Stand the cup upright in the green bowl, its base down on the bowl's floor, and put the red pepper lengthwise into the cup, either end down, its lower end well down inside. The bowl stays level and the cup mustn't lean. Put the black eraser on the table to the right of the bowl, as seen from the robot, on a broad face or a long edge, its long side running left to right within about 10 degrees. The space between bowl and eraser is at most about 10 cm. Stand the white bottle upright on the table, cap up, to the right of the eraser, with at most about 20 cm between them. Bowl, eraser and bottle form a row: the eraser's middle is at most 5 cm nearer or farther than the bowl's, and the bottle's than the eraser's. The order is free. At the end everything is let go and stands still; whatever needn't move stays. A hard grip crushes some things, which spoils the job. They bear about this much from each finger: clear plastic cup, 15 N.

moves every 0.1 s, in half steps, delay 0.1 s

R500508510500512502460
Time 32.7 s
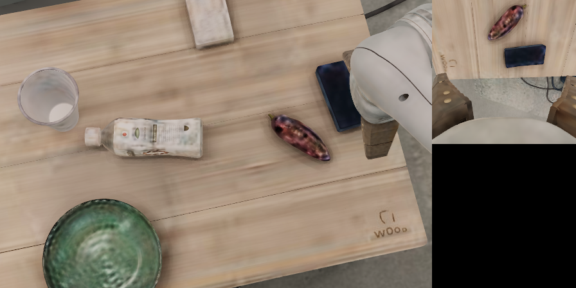C575 R557760331496600507519508402150e586656243

R500514518501524504460
R500516520501522504460
R502516519501522504476
R500520522501526504489
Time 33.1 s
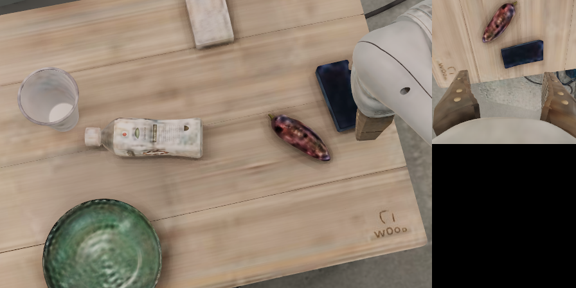C575 R557762334495600508504509400099e586658245

R500518518501522504500
R499518518501522504500
R502520519501528504500
R501520516501522504500
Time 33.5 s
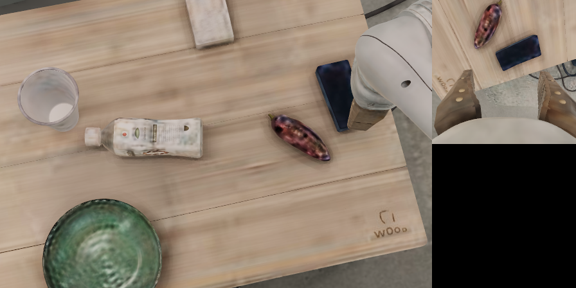C575 R558766338493599511485510402092e587661248

R501520516501522504500
R500522518501528504500
R501520516499522504500
R501522515499522504500
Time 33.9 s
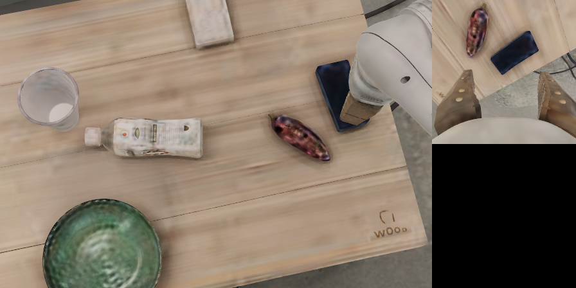C575 R558770342492599513467509406092e587664250

R501524516501526506500
R499522514501522504500
R502522513501524504500
R499524514501526504500
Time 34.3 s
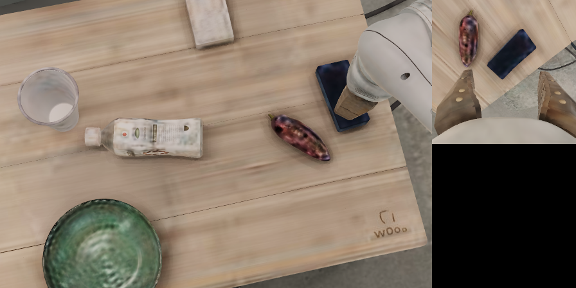C575 R558774345491599515451508413092e587667253

R502522513501522504500
R500524512501522504500
R502526513501526504500
R500524510499522504500
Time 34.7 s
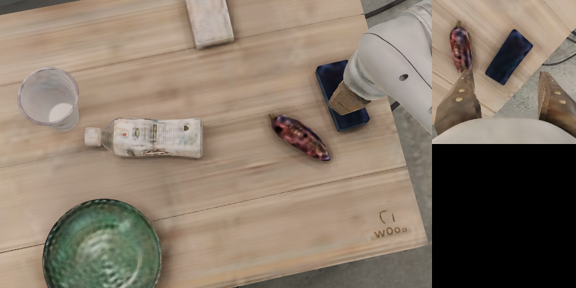C575 R559778347491598517435507424092e588669254

R500522510499522504500
R502526513501526504500
R502524511501522504500
R501524506501520504500
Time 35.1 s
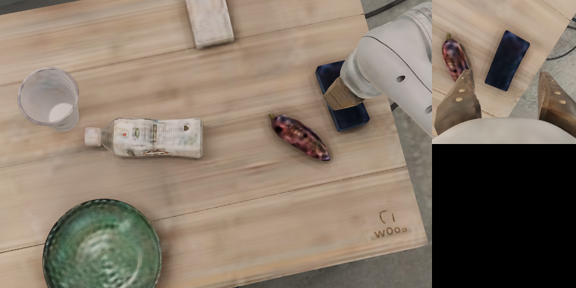C575 R559783349491598519423505437092e588672257

R500524508501522504500
R501524506500522502500
R499516504500514502500
R498514502500510502500
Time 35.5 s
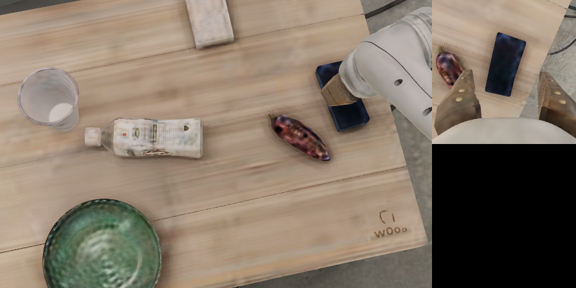C575 R560787351491597522414503450092e588674258

R500518502502516502500
R500520502502516502500
R500518502500514502500
R502514502500510502500
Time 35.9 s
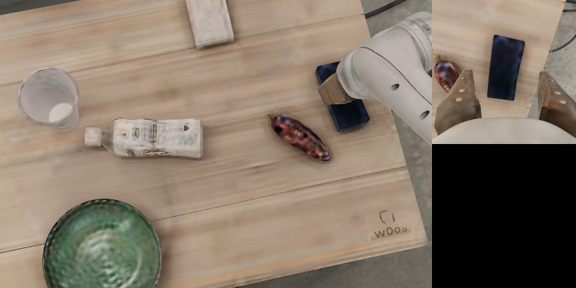C575 R559790352492597523409502460092e588675259

R500512502500506502500
R500512502500506502500
R502512502500506500500
R502512502500506500500
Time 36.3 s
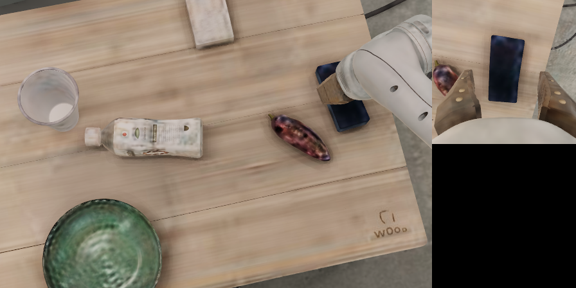C575 R560792352492597523407501464092e588676259

R500510502
R500512502500504500500
R500512502500506502500
R500512502
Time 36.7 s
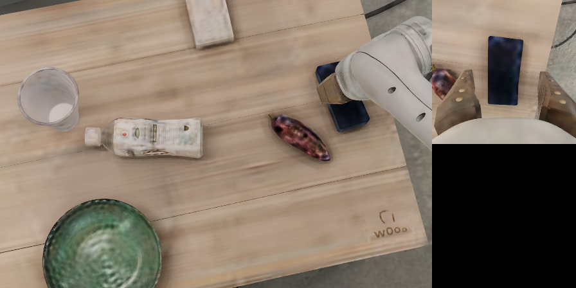C575 R560794352492597524405501468092e588677260

R500510502500506500500
R500510502502506500500
R498512502500504500500
R500510500
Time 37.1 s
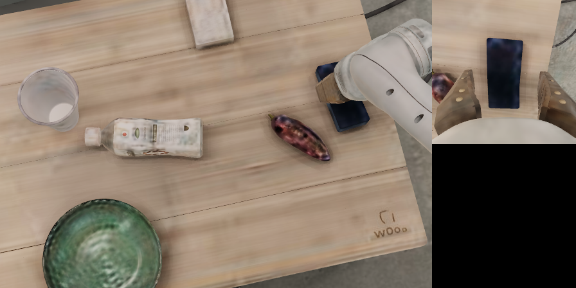C575 R560796353493597525404500471092e588678261

R500506500
hold
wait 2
R500512500
R498524500
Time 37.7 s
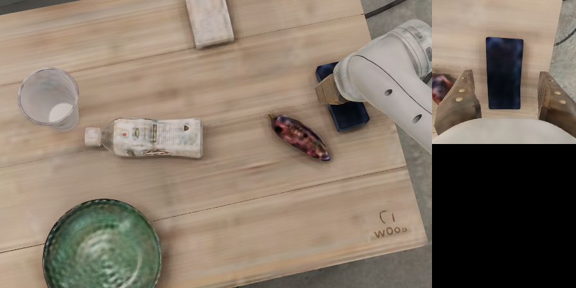C575 R560798353493597524404500472092e588679262

R498530498
R498532498
R498530498
R498526498
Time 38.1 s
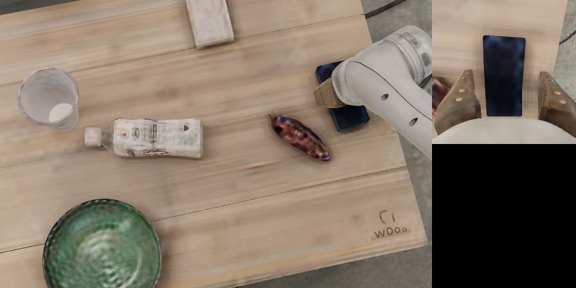C575 R560803353493597524404500472092e588682263

R498522498
R498516500
R498510500
R500504500502500502460
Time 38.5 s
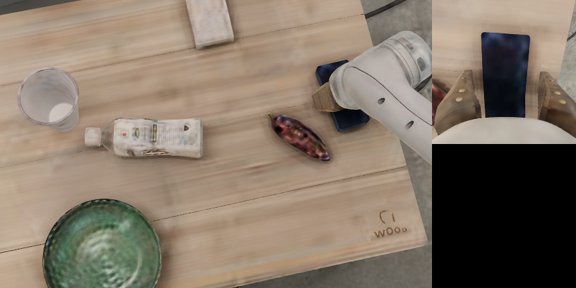C575 R559807352493597524404500472092e588684264

R500502500502502502460
R502500498500500500463
R500500500500500500473
R500500500500500500473
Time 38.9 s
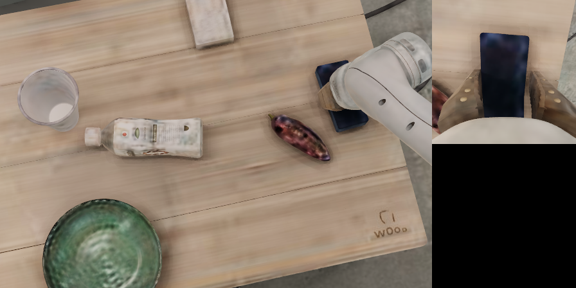C575 R560807353493597525404500473068e589684264

R500500500500500500473
R500488500
R500476500
R500476500
R500476500
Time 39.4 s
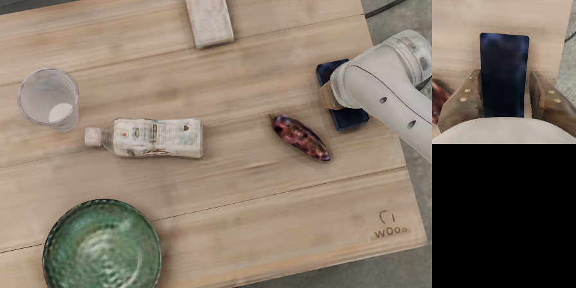C575 R560805353493597525404500473068e589683263

R500472498
R500466500
R500466500
R500468502
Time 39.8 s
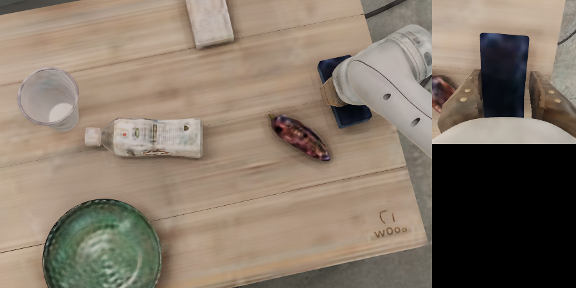C575 R560800352493597525404500473068e588680262

R500472500
R500484500
R500492500
hold
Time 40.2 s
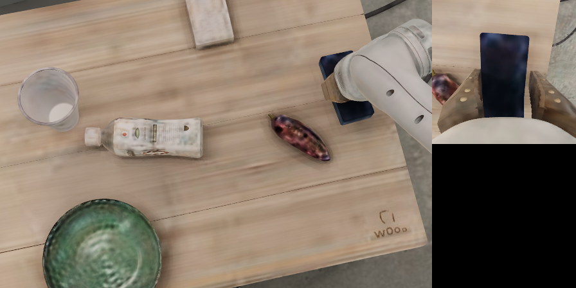C575 R560796353493597525404500473068e588678260

hold
hold
hold
R491496492500494500490
R485492485500488500490
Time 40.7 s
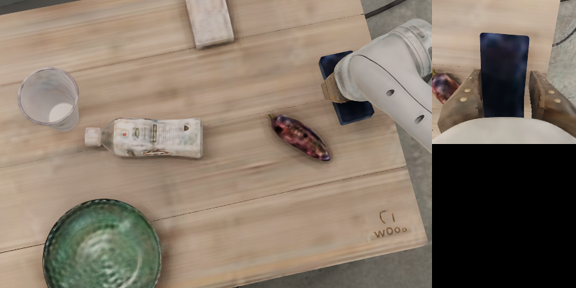C575 R559795352492597525404500472068e588677260

R481490480500486500490
R483488480500486500490
R488492488500490500490
R488494488500492500490
